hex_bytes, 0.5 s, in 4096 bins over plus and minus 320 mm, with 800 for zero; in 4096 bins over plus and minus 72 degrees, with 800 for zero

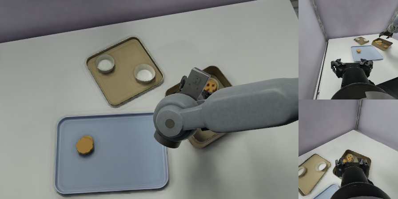R 157 903 450, 36 72 59, 86 0 -52, 74. L -292 842 98, 5 60 80, 100 -1 -5, 102. Camera 1005, 0 91 41, 100 0 0

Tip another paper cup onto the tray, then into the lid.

7C57ED9187D680581955D800800800800800800000
